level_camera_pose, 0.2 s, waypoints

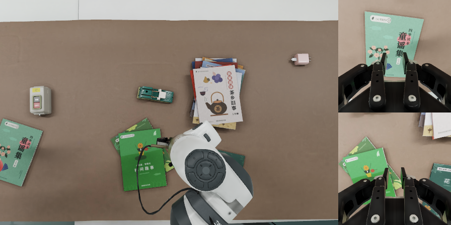R 22 709 -15, -12 98 13, 98 14 -11, 26. L -600 713 -9, 8 99 -8, 98 -9 -18, 31. Camera 861, 0 99 11, 100 0 0
R505677246488598513598514489026 L350678248508599492598491482031

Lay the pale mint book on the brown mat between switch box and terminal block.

R495681246487598517598515487026 L347682247509599494597490480032
